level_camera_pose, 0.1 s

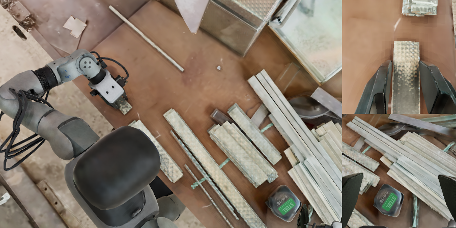R 336 869 -81, 24 60 76, 94 4 -33, 82. L -144 1073 214, 46 74 -48, -73 1 -68, 29. Camera 1090, 0 99 17, 100 0 0
R584717230524560576594504467082 L464768304546574452427501432029

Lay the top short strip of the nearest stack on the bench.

L463769303545575451426500432018
